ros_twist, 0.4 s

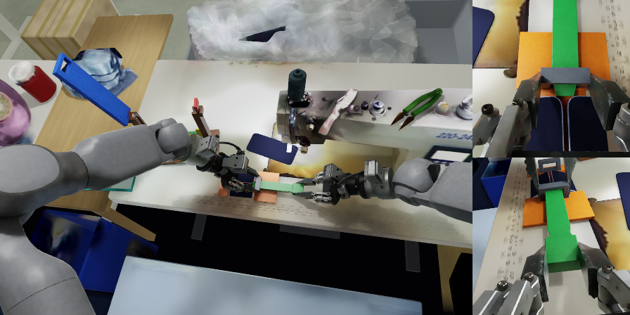R 474 -10 21, 10 88 -47, 99 -12 0, 30. L 487 104 21, -6 -64 -76, -99 11 -1, 42. Camera 154 -2 870, 44 18 -88, 8 -98 -16

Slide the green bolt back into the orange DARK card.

right_twist: {linear: {x: 0.003, y: 0.025, z: 0.002}, angular: {x: 0.00, y: 0.00, z: 0.00}}
right_gripper: {position: 0.000}
left_twist: {linear: {x: 0.000, y: 0.000, z: 0.000}, angular: {x: 0.00, y: 0.00, z: 0.00}}
left_gripper: {position: 0.000}
